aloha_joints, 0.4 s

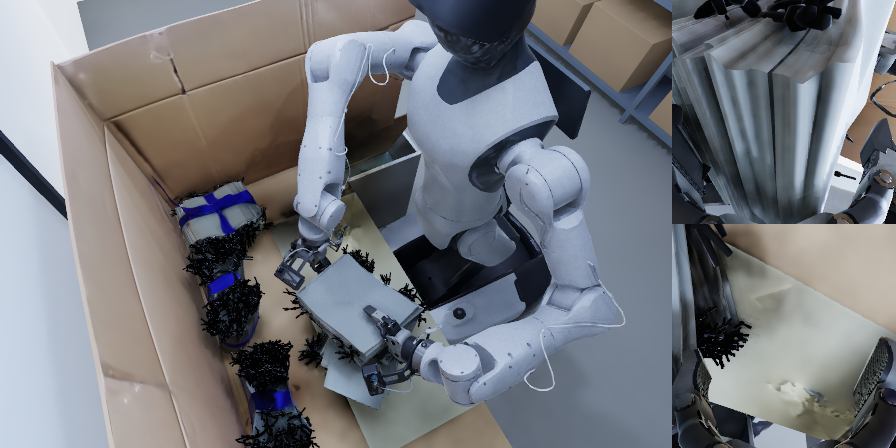R joints -148 102 126 -77 70 22 28, 456 55 165, 24 13 -96, 47 -88 0, 115. L joints 90 -46 -100 -100 -14 7 -72, 383 277 217, 35 -77 -53, 8 -54 84, 121. Camera 597 528 1186, -23 -48 -85, -90 43 0
[1.570, -0.795, -1.751, -1.742, -0.251, 0.125, -1.259, 1.00, -2.587, 1.789, 2.193, -1.344, 1.227, 0.385, 0.483, 0.96]

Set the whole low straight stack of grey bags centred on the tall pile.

[1.485, -0.705, -1.688, -1.557, -0.347, 0.002, -1.284, 1.00, -2.725, 1.909, 2.245, -1.076, 1.164, 0.400, 0.607, 1.00]
